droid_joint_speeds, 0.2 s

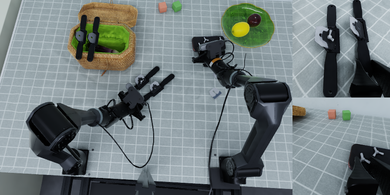R joints 5 125 -59 -24 -35 11, 512 -194 36, 84 31 -45, 35 -94 0, 22. L joints -41 99 -23 5 -26 -2, 249 64 14, 48 -50 -72, -72 -69 0, 24. Camera -4 32 878, 30 1 -95, 5 -100 0

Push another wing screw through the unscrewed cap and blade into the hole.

[0.42, -0.67, 0.20, 0.24, 0.99, -0.09, 0.83, 0.00, 0.00, 0.00, 0.00, 0.00, 0.00, 1.00]
